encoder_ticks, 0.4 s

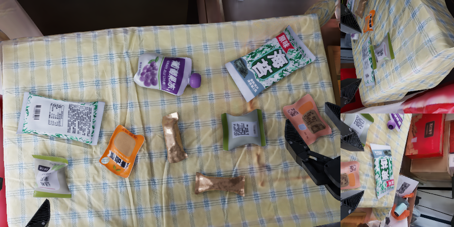R joints 43 -22 7 -107 -11 -3 3, 292 -218 55, 82 27 -50, 31 -95 0, 71. L joints 54 9 19 -126 174 -13 40, 206 271 82, 63 -37 -69, 50 86 0, 79. Camera 154 38 923, 19 -2 -98, -10 -99 0
2537,1799,2123,828,1922,2015,2077,71,2666,2147,2264,611,4033,1899,2503,79

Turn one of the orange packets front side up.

2516,1788,2136,864,1922,1997,2079,70,2666,2147,2264,611,4033,1899,2503,80
